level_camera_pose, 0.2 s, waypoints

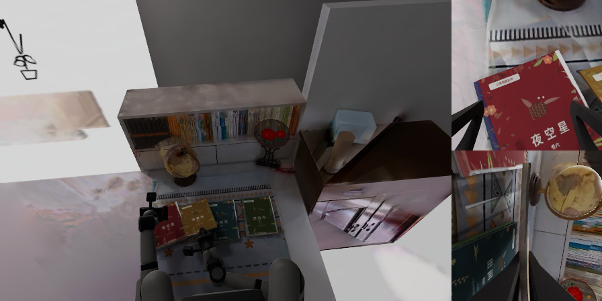R -143 1090 527, -34 32 89, -10 -95 30, 7. L -380 1089 633, 2 75 66, 100 -3 1, 90. Camera 1204, -2 71 70, 100 3 0
R464772382466532589490405530007 L405772408502575566600497501090

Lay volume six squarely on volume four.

R473773383469532589490405530000 L403774409499575566600497505089
